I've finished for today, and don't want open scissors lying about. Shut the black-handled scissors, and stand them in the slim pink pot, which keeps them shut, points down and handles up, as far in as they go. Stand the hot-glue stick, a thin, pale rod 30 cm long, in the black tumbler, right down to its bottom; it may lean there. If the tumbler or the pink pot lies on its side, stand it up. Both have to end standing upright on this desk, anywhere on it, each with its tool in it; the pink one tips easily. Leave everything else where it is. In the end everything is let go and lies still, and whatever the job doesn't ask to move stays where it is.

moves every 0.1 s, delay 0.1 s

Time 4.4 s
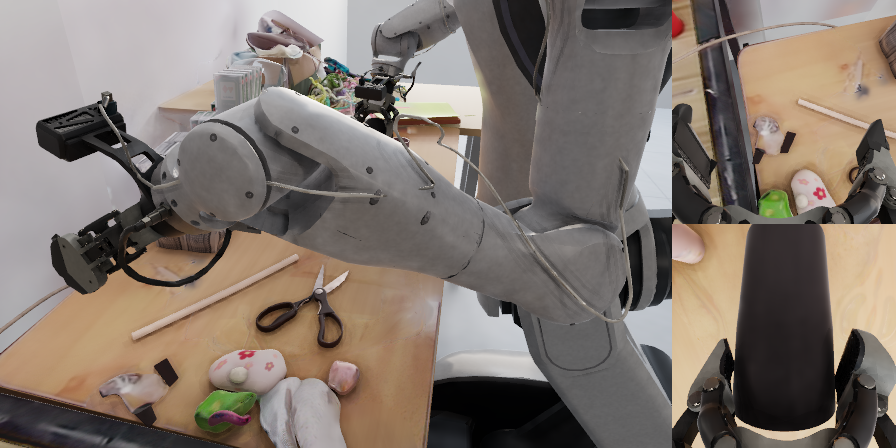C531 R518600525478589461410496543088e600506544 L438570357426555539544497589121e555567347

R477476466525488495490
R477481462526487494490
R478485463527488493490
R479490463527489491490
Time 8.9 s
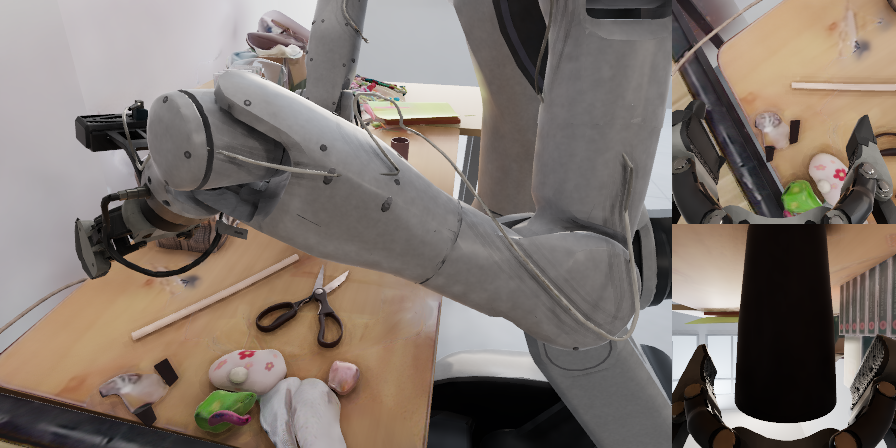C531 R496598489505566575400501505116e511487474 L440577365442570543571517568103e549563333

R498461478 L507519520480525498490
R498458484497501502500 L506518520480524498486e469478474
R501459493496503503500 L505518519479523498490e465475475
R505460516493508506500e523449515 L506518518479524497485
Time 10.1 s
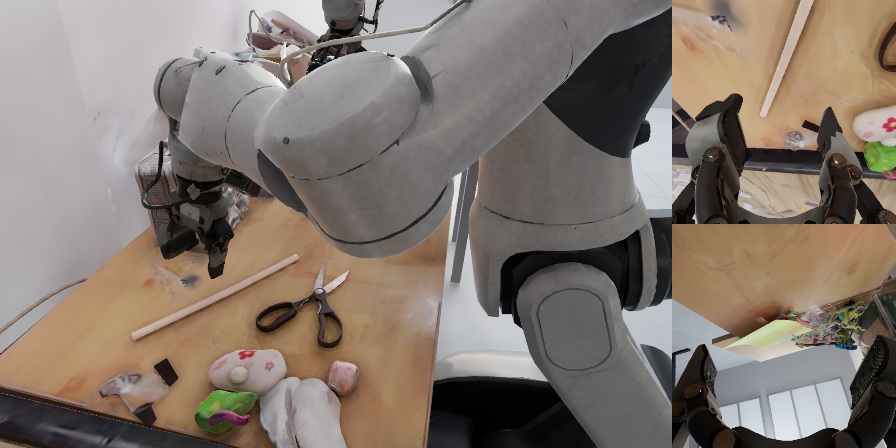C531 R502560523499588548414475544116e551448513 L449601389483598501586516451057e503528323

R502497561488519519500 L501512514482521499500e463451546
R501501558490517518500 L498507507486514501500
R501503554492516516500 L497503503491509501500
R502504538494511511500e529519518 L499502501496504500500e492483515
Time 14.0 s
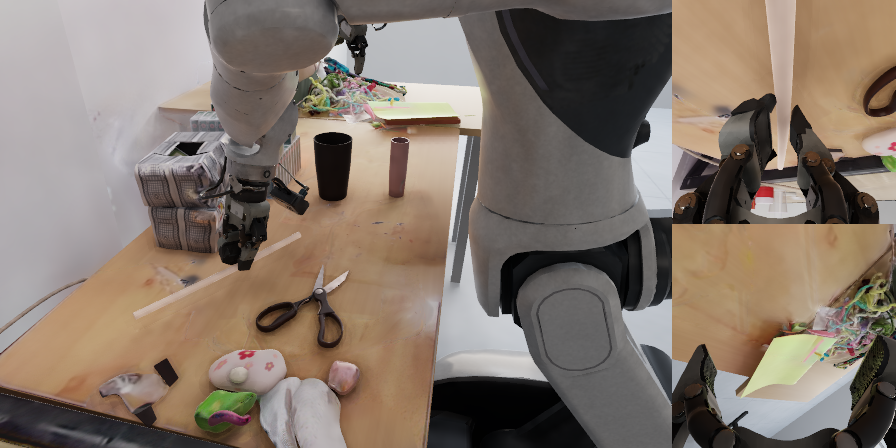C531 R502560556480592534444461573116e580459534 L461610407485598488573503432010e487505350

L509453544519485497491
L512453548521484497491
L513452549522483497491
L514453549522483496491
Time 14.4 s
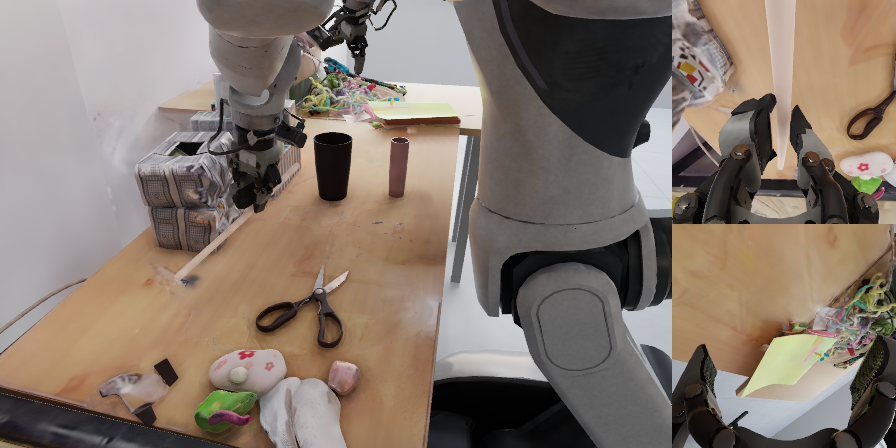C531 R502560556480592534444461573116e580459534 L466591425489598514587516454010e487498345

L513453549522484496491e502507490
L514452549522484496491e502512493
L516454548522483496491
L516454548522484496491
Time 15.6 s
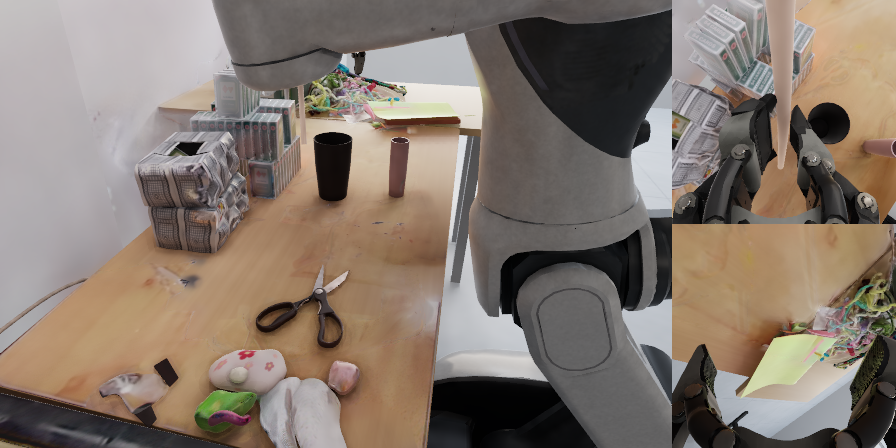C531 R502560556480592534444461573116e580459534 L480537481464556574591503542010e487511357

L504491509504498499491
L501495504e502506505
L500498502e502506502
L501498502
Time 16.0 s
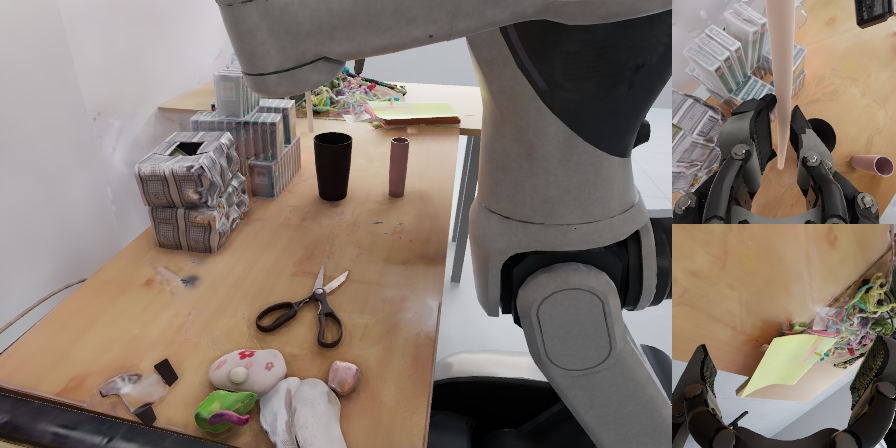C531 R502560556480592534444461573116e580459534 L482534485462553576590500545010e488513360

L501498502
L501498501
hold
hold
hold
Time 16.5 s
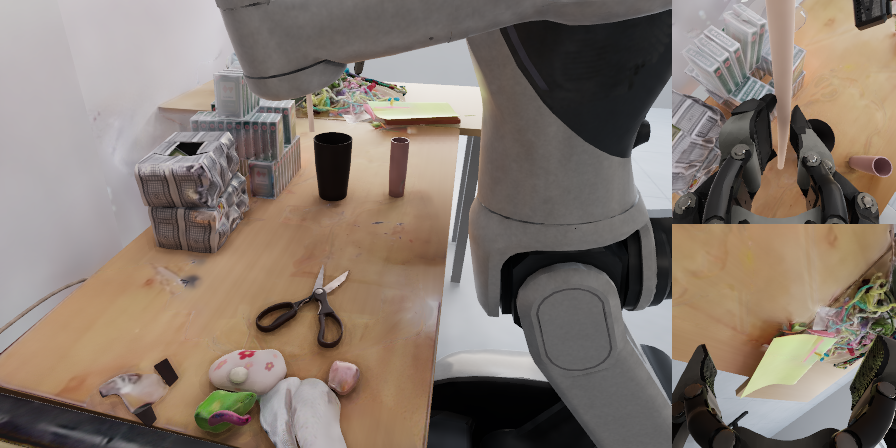C531 R502560556480592534444461573116e580459534 L482534485462552576590500544010e488513361

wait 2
L504502507
L507503514
L514508526500499498491
L518511536501498498491
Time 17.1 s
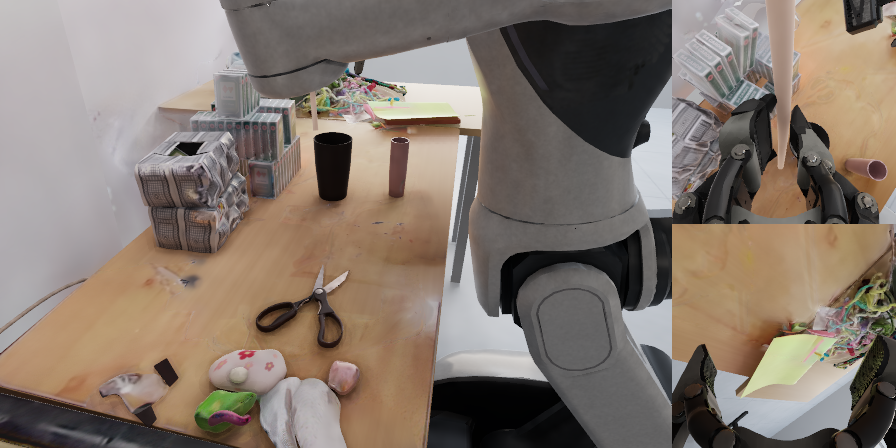C531 R502560556480592534444461573116e580459534 L484534489463552576589499545010e489514365

L519520534501499498491e514521534
L515528526e516526525
L510541511
L506548501
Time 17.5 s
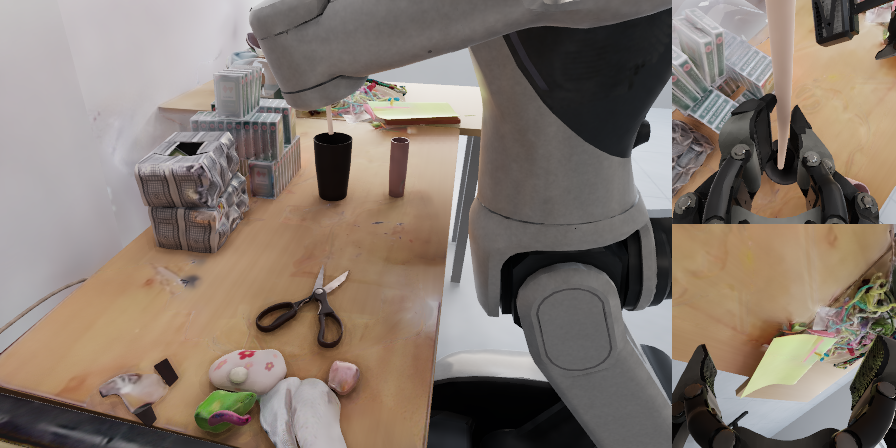C531 R502560556480592534444461573116e580459534 L490542501462552577589497546010e494522377

L502554495
L500555494e517535490
L500552494e519535491
L502549494
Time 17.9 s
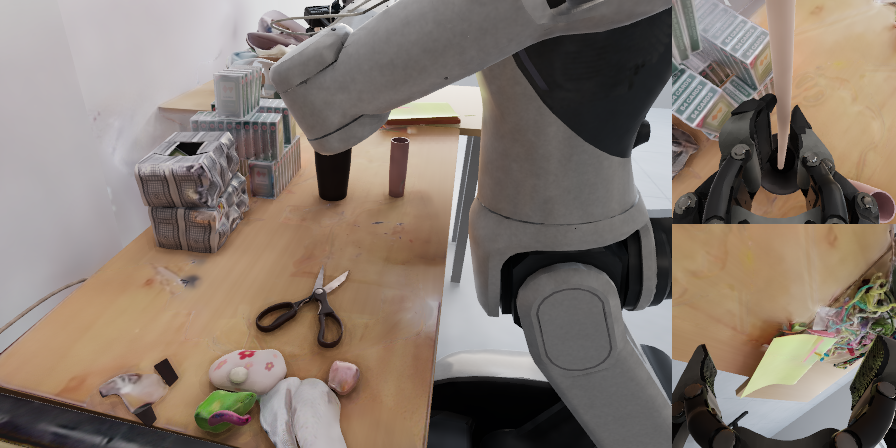C531 R502560556480592534444461573116e580459534 L492561501463551577589497545010e499533375

L501537495
L500529496
L499518497
L499512497
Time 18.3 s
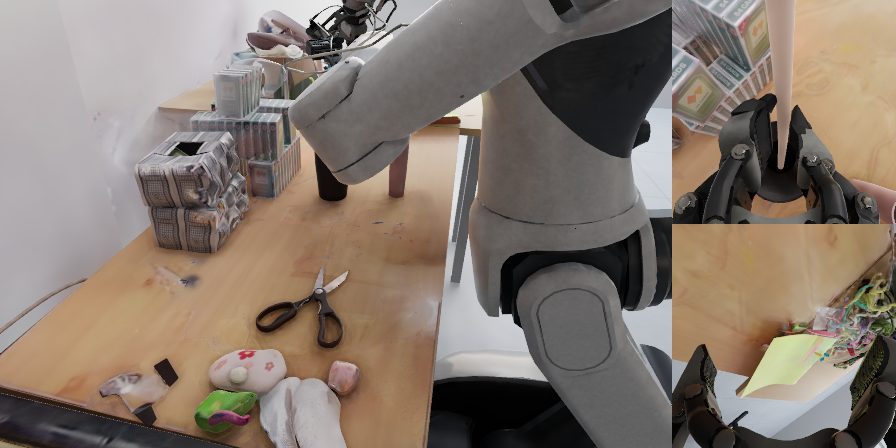C531 R502560556480592534444461573116e580459534 L492574500463552577589496546010e504540373

L499506498e505506498
L498504499e504505498
L498502499
L498501499
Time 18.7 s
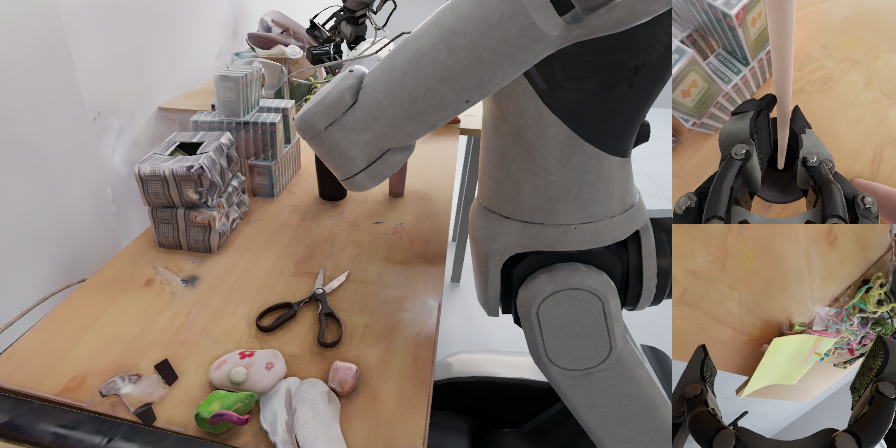C531 R502560556480592534444461573116e580459534 L492577500463552577589496546010e505542372

hold
hold
L499501499500499500540
L499500499500499500540
L502495494500500500537
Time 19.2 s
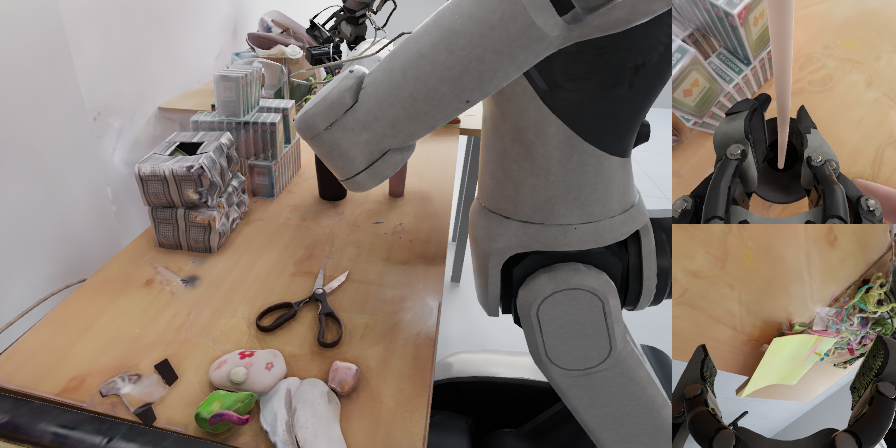C531 R502560556480592534444461573116e580459534 L492577499462552576589496546028e505542372

L505490489501500500517
L506483476506500499506
L507480465511500498500
L502487454520498495500e526529432
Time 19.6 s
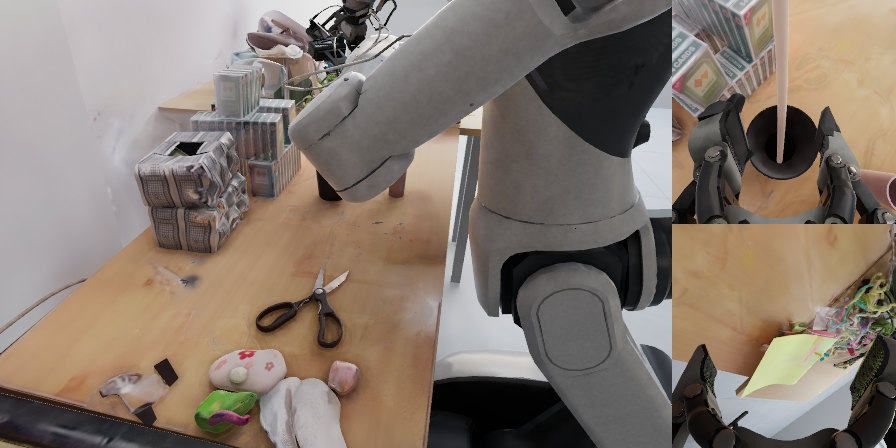C531 R502560556480592534444461573116e580459534 L494571493463548580589493545055e506544363

L499493449527498493500e545534422
L495506440528497488506
L494509438529497486506
L492514436525496481507
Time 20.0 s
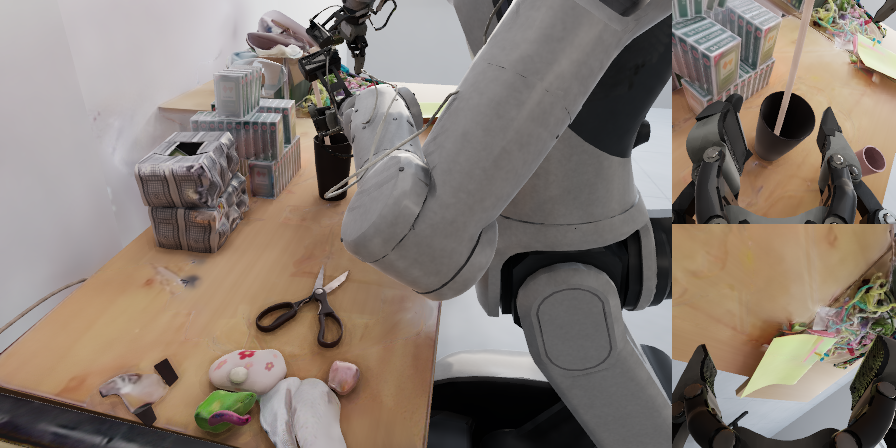C531 R502560556480592534444461573116e580459534 L495566472466515593586466537059e520553335

L492519435521497476505
L492521437515496473507
L493525438509496469505e531483460
L496524446502495468506e527480464
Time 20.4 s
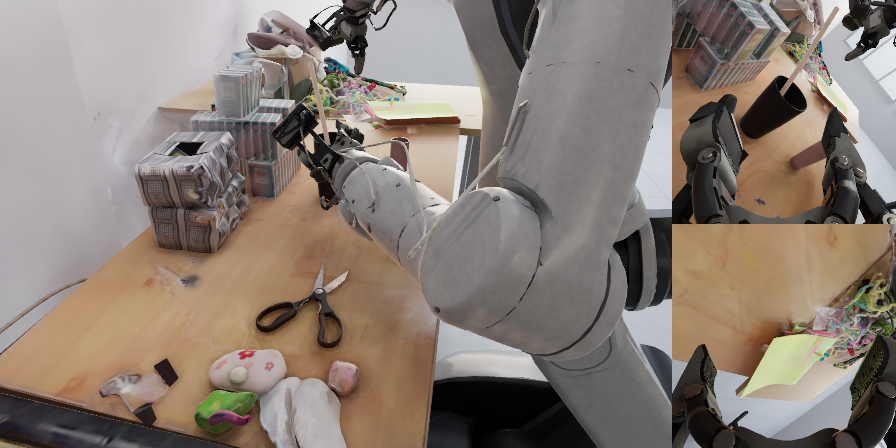C531 R502560556480592534444461573116e580459534 L493573447465500594565428524067e534549314

L496526451496493467500
L500524460492492468505
L501526464489491469500
L502523471488489471500
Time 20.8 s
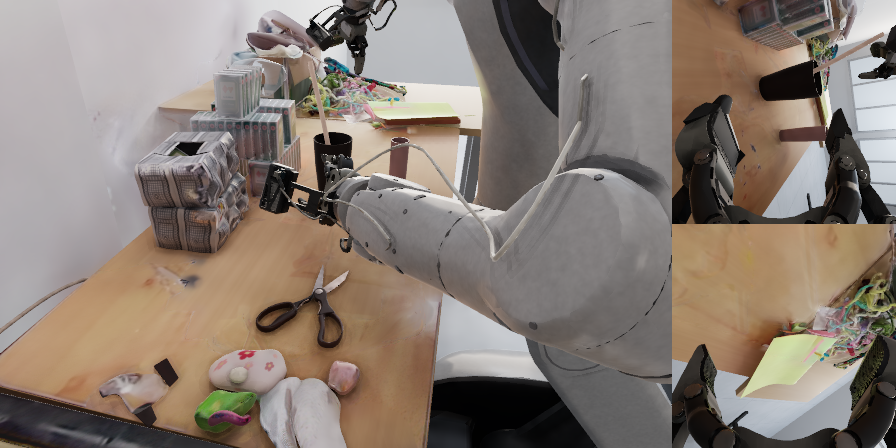C531 R502560556480592534444461573116e580459534 L491584427460524588520408534073e541540302

L502523474485488472500
L503520480485486474500
L501520482484485475500e508513507
L503519487484484476505e510525517
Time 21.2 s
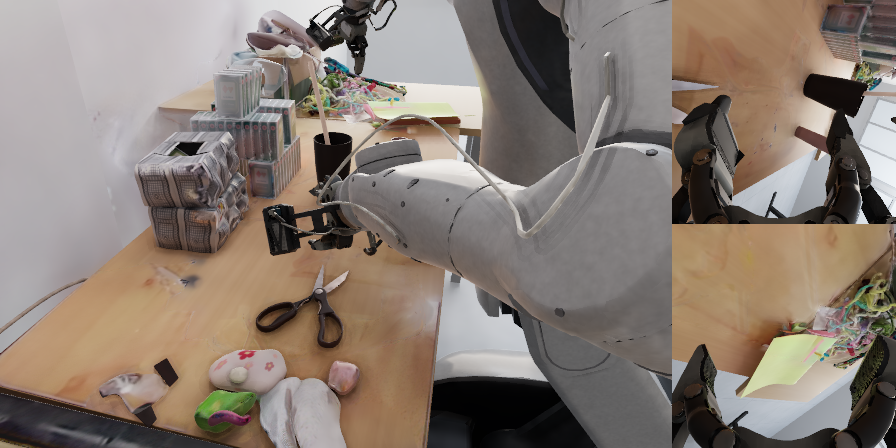C531 R502560556480592534444461573116e580459534 L492596416462561570473421554074e543538300

L501517488484482478505
L502517492484480479500
L501518494484479480500
L503519496484478480500e472521539
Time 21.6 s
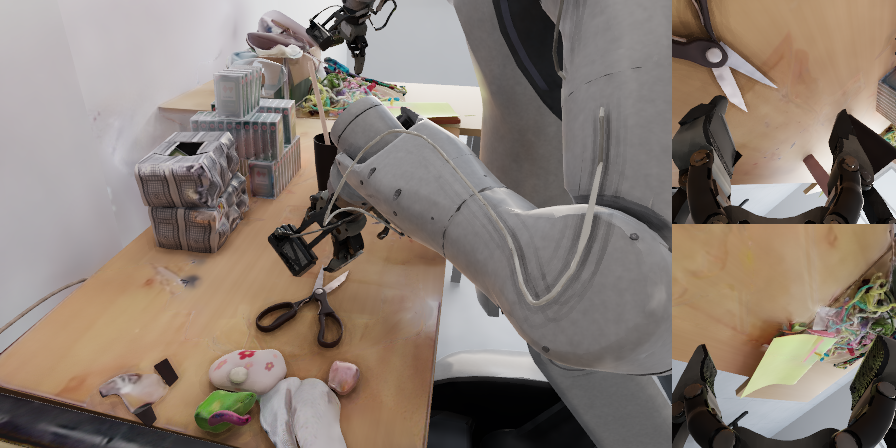C531 R502560556480592534444461573116e580459534 L493605409471587541435451558078e545550312

L503523491479478479500e467519545
L505523493478478478500e444502538
L506522493478479478500e414474529
L500514492482487486500e425467518
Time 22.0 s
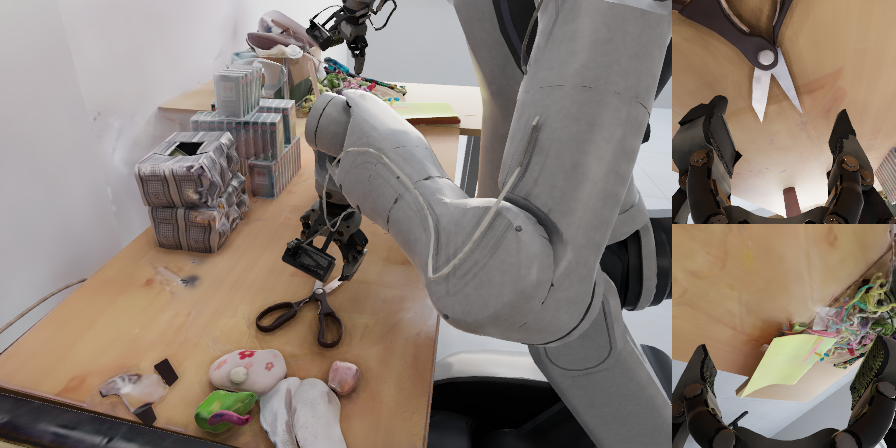C531 R502560556480592534444461573116e580459534 L497614407491599514409486540078e533554324

L489507490488495495500
L496504496495498498500
L499501500e493495502
hold
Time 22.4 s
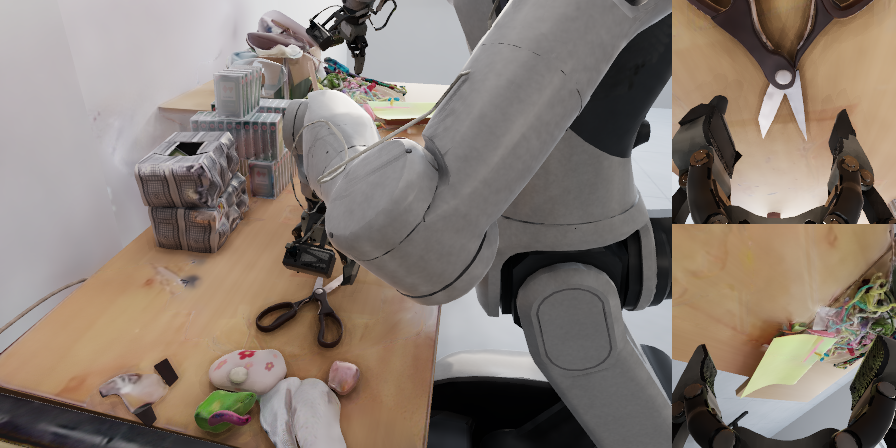C531 R502560556480592534444461573116e580459534 L495617405500600500405500532078e515547328

hold
hold
hold
L501503500500500500495
L501505501500500500495
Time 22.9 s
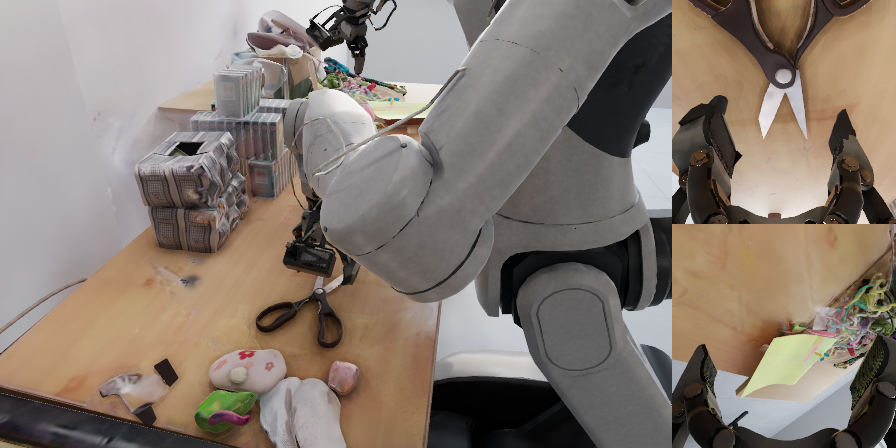C531 R502560556480592534444461573116e580459534 L495617405499600499405500533078e514546328

L501505500e489490500
L502505501e486487500
L497505498
L499504499
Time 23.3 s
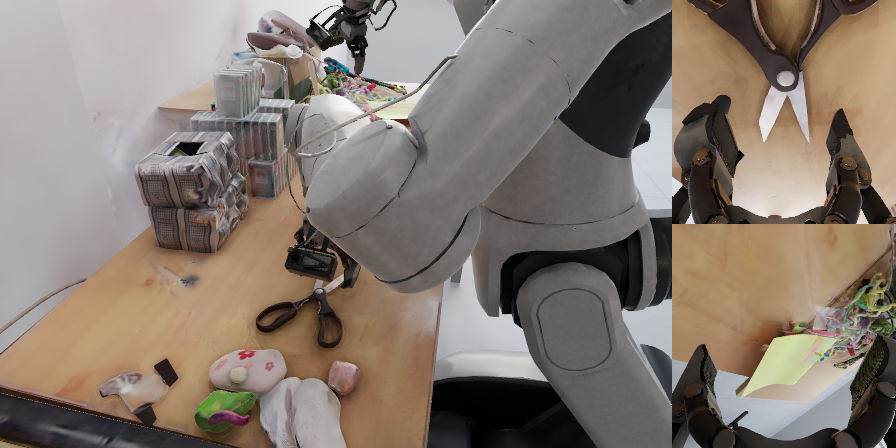C531 R502560556480592534444461573116e580459534 L496619405500600500405500532074e511543329

L500505500
L500506501e488488502
L501505501e485485502
L497502498
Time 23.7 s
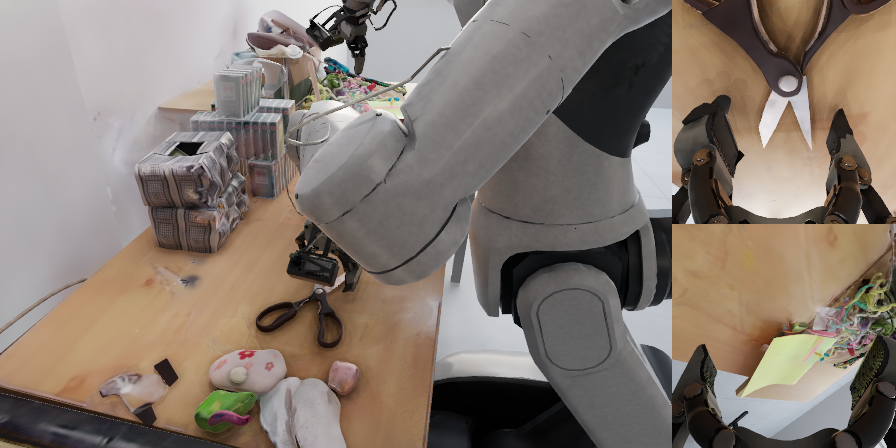C531 R502560556480592534444461573116e580459534 L496621405500600500405500532074e509541329

L498502499
L500503500
L500503500e491490502
L500503501e489488502
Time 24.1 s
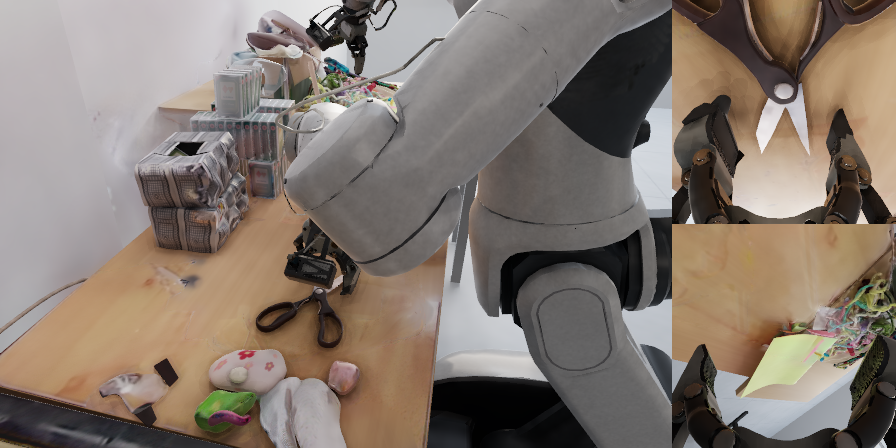C531 R502560556480592534444461573116e580459534 L496622405499600500405500532074e507539329

L500500500500500500500
hold
hold
hold
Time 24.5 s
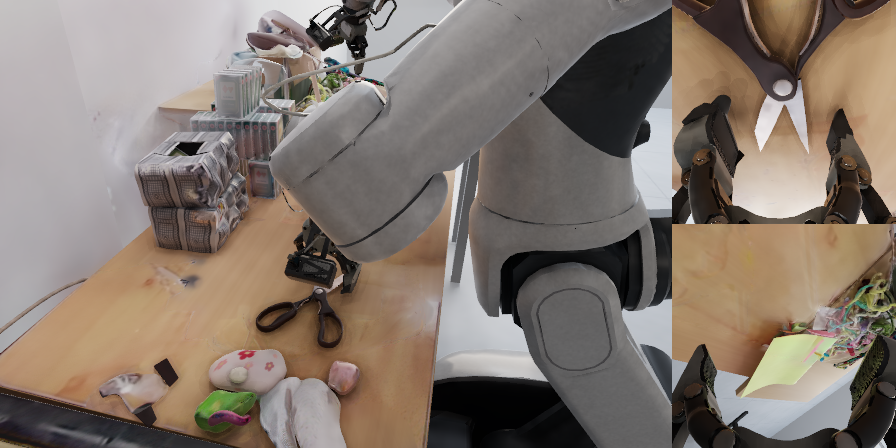C531 R502560556480592534444461573116e580459534 L496622406500600500405500532074e505536330

L500499500500501500460
L500497500500501500460
L499497499500500500460
L500498499500500500465
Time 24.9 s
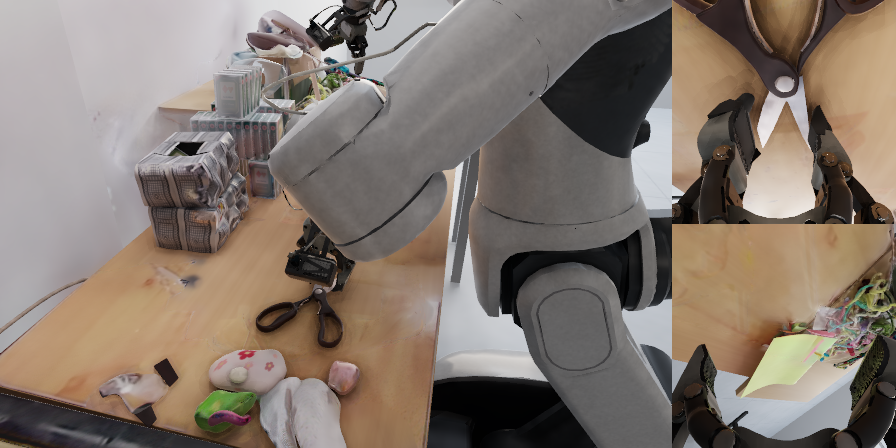C531 R502560556480592534444461573116e580459534 L496621406500600500405500532036e505536330

L500498500500500500477
L499499500500500500491
L499499501500500501492
L499499501500500501492
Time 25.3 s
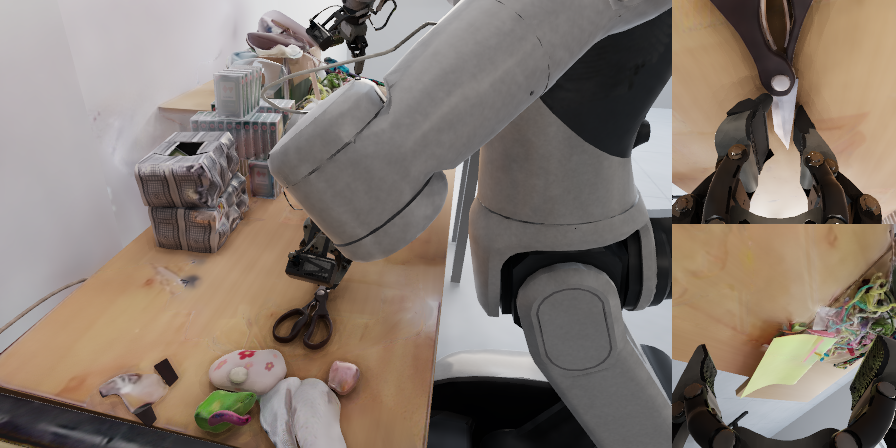C531 R502560556480592534444461573116e580459534 L496621405500600500405500532016e505536329

hold
hold
hold
L499498501500500500540
L499497501500500500540
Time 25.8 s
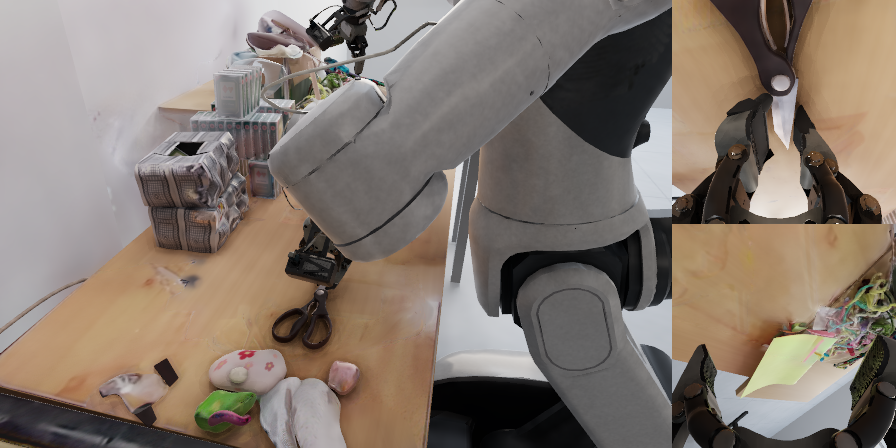C531 R502560556480592534444461573116e580459534 L496621405499600500405500532021e504536329

L498498496500500500540
L497499490500500500540e495487493
L493501476500499500540e497482482
L489502464499499500540
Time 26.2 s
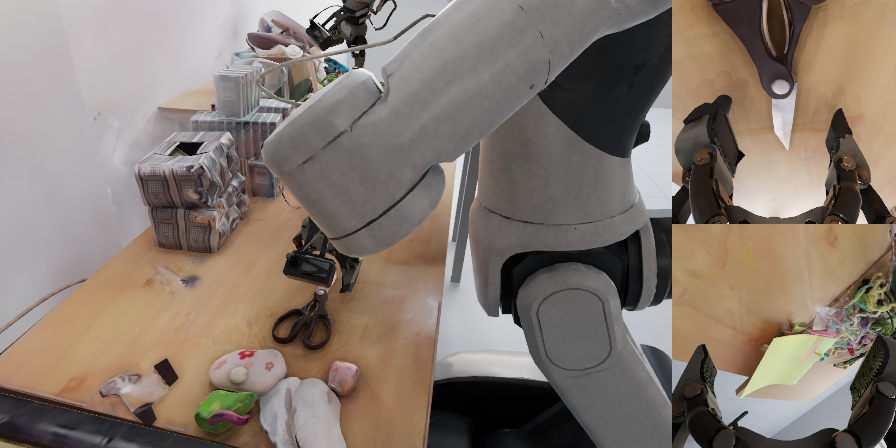C531 R502560556480592534444461573116e580459534 L495620403500600501405500532081e504533327

L487504456499496500532
L487505454499495501518
L489505457499496500506
L493504463
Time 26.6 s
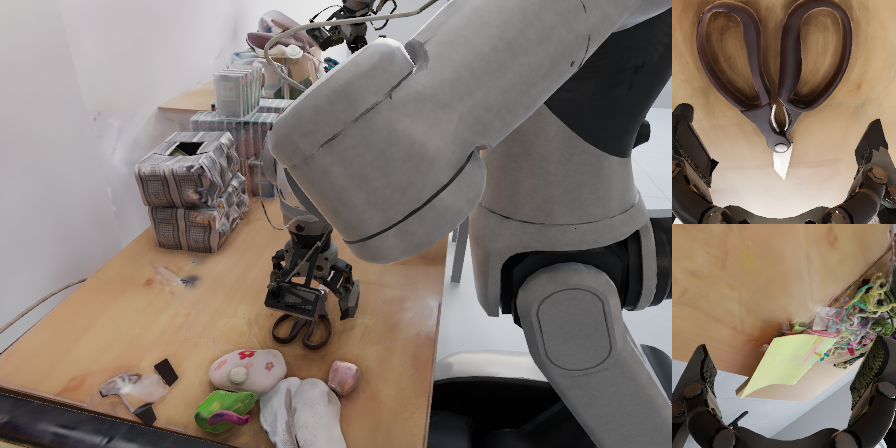C531 R502560556480592534444461573116e580459534 L490621386499600500404499528120e507527316

L495502475
L498501484
L500501494500500500460
L501501497500500500460
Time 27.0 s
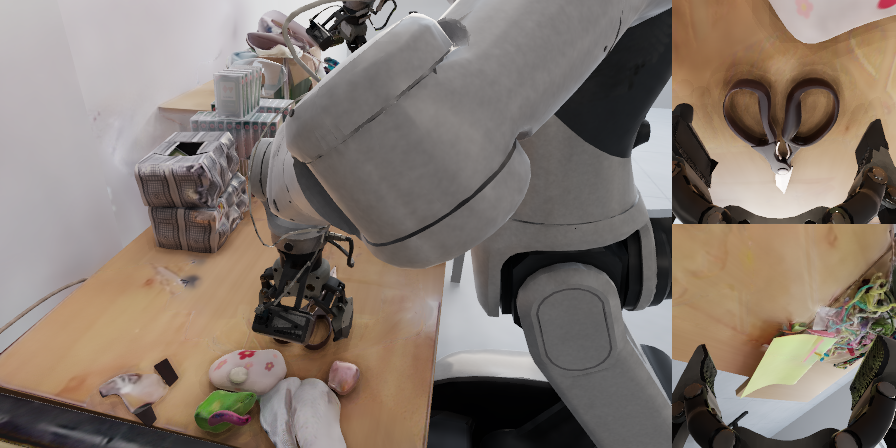C531 R502560556480592534444461573116e580459534 L487621377499600499404499527114e510524310

L502501499500500500460
L502501498500499500460
L502501499500499500460
L501501499499500499460
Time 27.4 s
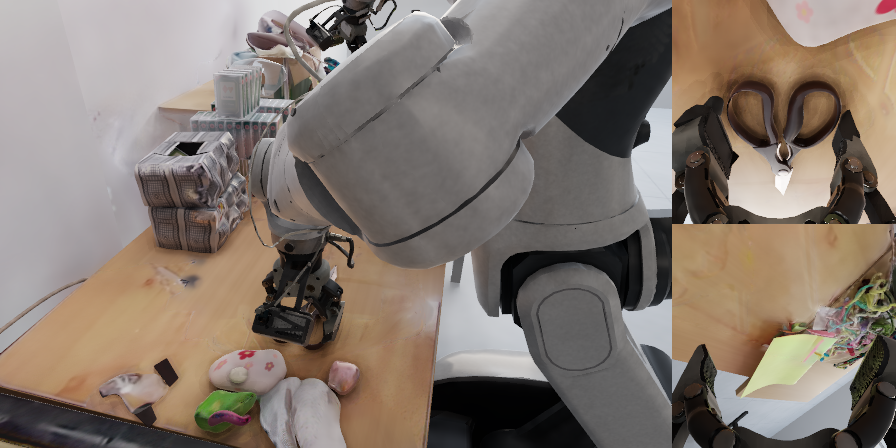C531 R502560556480592534444461573116e580459534 L487621377499600500404499526084e511523309

L501501499499500499460
hold
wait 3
L500495501500500501490
L500488502501501502490
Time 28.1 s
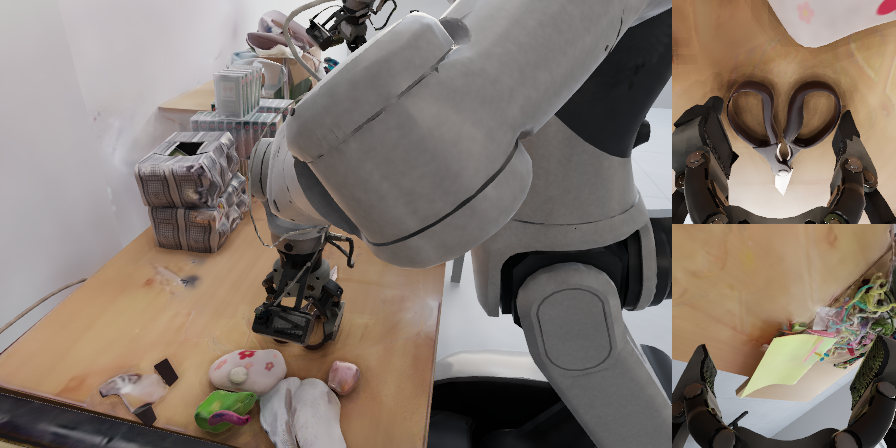C531 R502560556480592534444461573116e580459534 L488621377499600499404499526084e511523309

L495474510503503506490
L489464516504504511490
L483460529507507518490
L481461537509510522490
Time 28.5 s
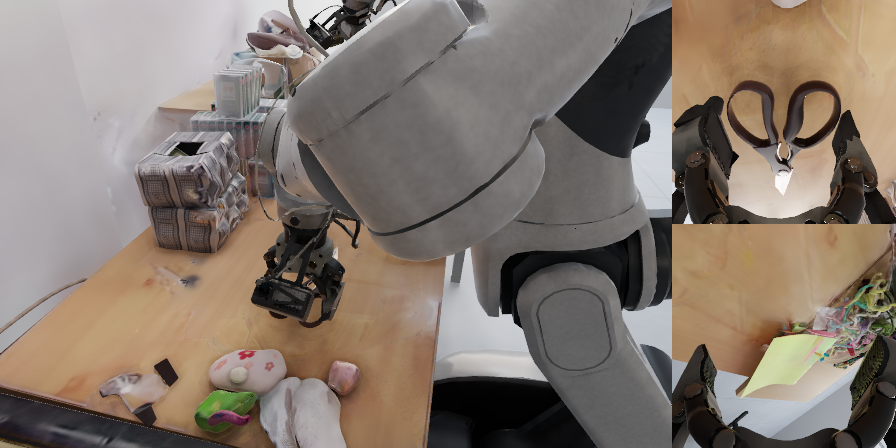C531 R502560556480592534444461573116e580459534 L485611382487599503406487531084e511521308

L483460543510512525490
L484460546511514526490
L490461549511516525490
L492460549512516525490e500511506
